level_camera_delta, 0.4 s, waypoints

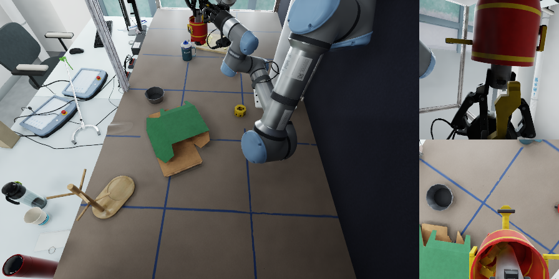R -52 495 1095, 1 100 -7, 84 3 54, 33. L -7 437 1034, -53 -9 84, -84 10 -53, 21. Camera 1008, 1 82 57, 100 -1 0

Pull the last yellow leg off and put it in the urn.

R500500500500500500467 L479508531501499499479
